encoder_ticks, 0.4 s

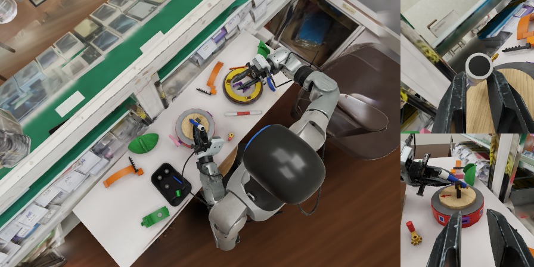R joints -23 -70 34 23 71 -24 80, 262 -179 159, 22 96 -16, 98 -22 0, 21. L joints 13 17 -30 -29 34 3 -1, 254 11 104, 88 -48 -1, -40 -72 -57, 16. Camera 82 155 919, 18 -16 -97, -67 -74 0
1788,1257,2434,2312,2856,1775,2961,21,2201,2241,1703,1722,2435,2086,2041,16

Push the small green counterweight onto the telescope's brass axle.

1788,1257,2434,2312,2856,1775,2961,21,2203,2241,1703,1720,2435,2086,2042,31
